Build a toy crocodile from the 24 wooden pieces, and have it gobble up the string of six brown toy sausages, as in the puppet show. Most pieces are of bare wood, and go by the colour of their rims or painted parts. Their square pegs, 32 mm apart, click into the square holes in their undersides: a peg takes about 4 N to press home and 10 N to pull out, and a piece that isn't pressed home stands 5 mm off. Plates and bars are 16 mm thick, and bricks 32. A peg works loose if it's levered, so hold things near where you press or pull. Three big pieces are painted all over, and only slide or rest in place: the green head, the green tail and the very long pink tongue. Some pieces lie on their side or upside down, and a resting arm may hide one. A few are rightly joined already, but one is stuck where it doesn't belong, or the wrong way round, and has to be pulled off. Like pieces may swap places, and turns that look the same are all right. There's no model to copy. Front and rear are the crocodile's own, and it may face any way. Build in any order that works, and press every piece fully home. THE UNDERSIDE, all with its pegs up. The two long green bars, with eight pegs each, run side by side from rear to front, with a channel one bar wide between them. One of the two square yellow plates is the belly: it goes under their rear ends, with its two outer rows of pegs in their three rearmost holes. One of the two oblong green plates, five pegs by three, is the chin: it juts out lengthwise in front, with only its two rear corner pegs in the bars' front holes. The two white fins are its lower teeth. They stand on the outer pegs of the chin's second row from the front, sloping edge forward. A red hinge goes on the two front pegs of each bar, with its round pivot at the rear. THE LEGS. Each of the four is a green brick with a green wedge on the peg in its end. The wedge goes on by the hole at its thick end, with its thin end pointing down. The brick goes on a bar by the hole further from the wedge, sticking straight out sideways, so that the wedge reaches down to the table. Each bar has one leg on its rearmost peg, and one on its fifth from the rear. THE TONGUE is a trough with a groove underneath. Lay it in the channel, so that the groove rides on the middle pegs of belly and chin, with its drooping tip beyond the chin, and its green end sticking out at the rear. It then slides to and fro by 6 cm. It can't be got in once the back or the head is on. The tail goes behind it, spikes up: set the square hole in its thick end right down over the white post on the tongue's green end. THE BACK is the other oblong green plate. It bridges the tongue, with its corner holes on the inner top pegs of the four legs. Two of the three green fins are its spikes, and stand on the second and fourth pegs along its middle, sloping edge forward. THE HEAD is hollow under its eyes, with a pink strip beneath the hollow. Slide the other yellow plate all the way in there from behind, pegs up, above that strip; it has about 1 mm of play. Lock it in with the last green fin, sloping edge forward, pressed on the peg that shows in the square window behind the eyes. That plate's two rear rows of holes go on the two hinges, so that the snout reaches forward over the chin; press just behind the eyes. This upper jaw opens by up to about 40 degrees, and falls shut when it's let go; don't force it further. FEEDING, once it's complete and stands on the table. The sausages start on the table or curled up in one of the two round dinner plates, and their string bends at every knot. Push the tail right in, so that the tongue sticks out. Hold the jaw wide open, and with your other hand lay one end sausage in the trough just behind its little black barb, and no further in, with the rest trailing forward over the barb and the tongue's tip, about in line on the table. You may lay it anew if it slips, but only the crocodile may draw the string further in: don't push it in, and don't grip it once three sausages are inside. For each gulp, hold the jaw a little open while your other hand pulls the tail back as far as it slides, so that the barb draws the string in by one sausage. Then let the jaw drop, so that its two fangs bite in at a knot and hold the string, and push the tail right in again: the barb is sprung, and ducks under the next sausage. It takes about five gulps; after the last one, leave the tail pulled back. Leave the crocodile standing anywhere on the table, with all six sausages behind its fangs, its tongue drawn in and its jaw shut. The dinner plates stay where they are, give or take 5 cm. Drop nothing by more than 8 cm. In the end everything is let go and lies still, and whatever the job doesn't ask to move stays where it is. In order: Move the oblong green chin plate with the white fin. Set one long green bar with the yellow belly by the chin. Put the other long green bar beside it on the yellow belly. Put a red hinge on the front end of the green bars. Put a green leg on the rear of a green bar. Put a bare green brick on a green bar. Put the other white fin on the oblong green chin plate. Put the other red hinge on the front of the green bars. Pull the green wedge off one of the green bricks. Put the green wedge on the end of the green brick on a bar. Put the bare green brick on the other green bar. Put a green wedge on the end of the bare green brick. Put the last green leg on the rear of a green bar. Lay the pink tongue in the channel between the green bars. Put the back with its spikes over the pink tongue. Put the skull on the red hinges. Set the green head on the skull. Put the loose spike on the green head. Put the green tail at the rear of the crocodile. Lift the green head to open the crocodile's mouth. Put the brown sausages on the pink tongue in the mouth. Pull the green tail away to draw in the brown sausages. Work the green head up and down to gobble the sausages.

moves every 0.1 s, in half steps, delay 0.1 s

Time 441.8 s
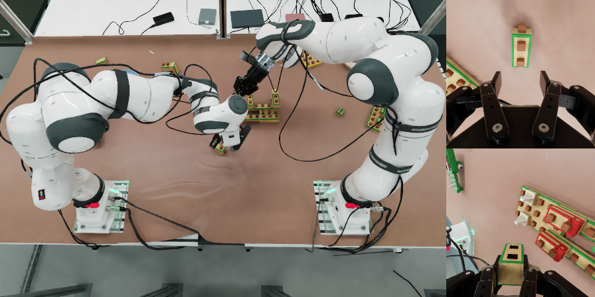C565 R510733421441572464562569536032e599619359 L488751378477597513450499414057e410620334

R528530555571414502490e483514510
R526526557567414503490e483514510
R525524561565412501490e483514510
R523520563563412501490e483514510
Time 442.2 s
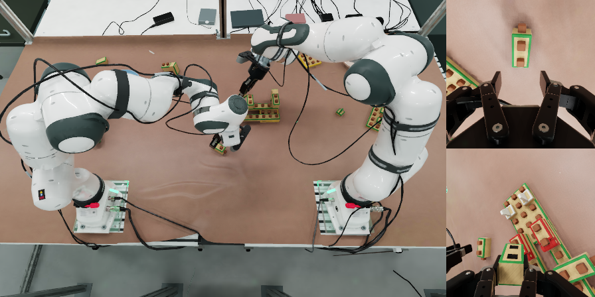C565 R517738427456583466534550580032e598620360 L488751378477597513450499414057e410620334

R521516566559412500490e485514510
R519512566554412498490e485514510
R518508568552412497490e485514510
R514504571548414497490e485514508
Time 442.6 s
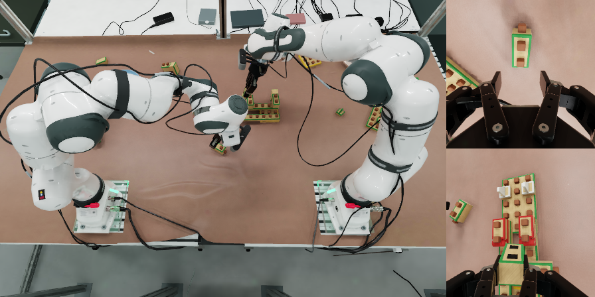C565 R523741434471592473492526596032e597621360 L488751378477597513450499414057e410620334

R512502569544416496490e483514508
R510500569542418494490e485514508
R508498568537422493490e485514508
R503494566535426493490e485512508
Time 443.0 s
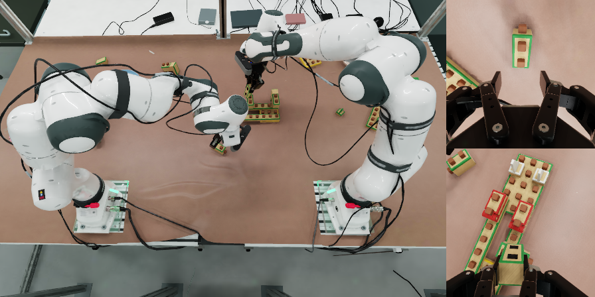C565 R528741441484597482451509587032e595622361 L488751378477597513450499414057e410620334

R501492564531430494490e487512508
R499490563529434492490e487512508
R499490561527438492490e487512508
R494490557525442492490e487512506
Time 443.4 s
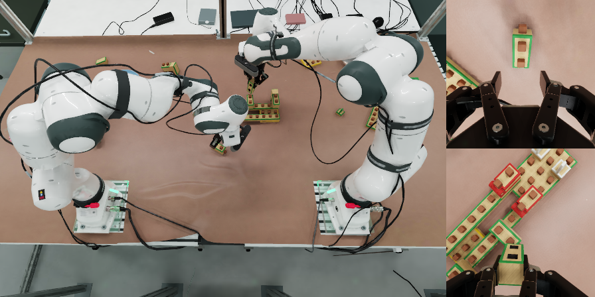C565 R531741447494599490424502565032e595623361 L488751378477597513450499414057e410620334

R491490554523448493490e487510506
R491488550519454493490e489510506
R488488546517462494490e489510506
R488488542516468496490e491510505
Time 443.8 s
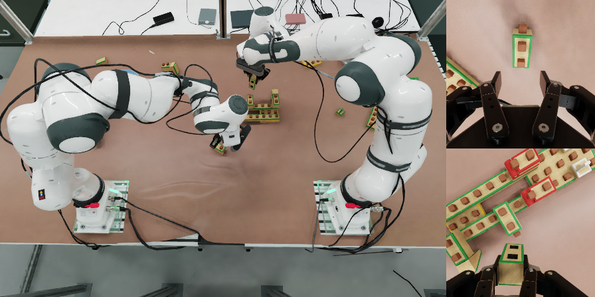C565 R533740452500600496411501545032e594623362 L488751378477597513450499414057e410620334

R485490536514476496490e491508505
R484492531512482498490e493508505
R482494527510490499490e493508505
R481494523508494501490
